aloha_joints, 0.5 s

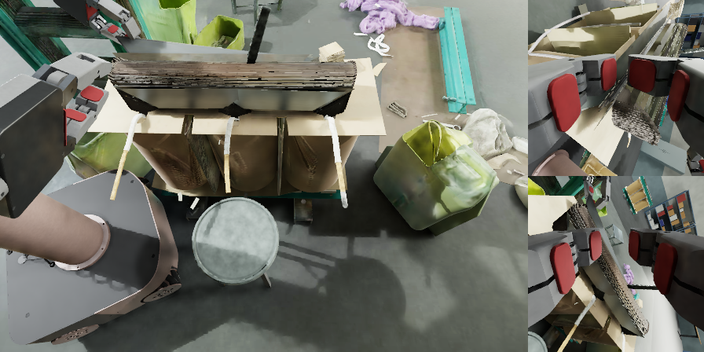R joints -107 75 -136 130 21 -42 94, 385 -17 827, 41 84 -35, 57 6 82, 40. L joints -83 -44 137 -53 7 -46 -120, 451 365 610, 54 -65 -53, 33 -42 85, 10. Camera 502 -482 1174, 16 42 -89, 90 -42 -3
[-1.442, -0.771, 2.389, -0.924, 0.130, -0.798, -2.102, 0.09, -1.866, 1.310, -2.382, 2.273, 0.371, -0.730, 1.633, 0.38]

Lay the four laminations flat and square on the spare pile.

[-1.342, -0.764, 2.292, -1.053, 0.132, -0.713, -1.979, 0.08, -1.873, 1.319, -2.386, 2.274, 0.349, -0.737, 1.635, 0.38]
